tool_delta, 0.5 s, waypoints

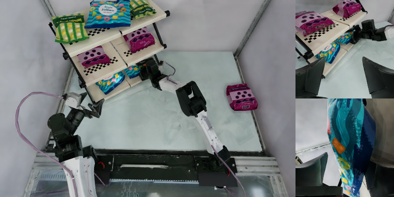R -77 879 752, -37 39 84, 16 92 -35, 74. L -251 660 397, 38 -5 92, 92 -1 -38, 82. Camera 950, -2 86 51, 100 2 0

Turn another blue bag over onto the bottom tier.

R500494499502499500501 L500500500500500500501
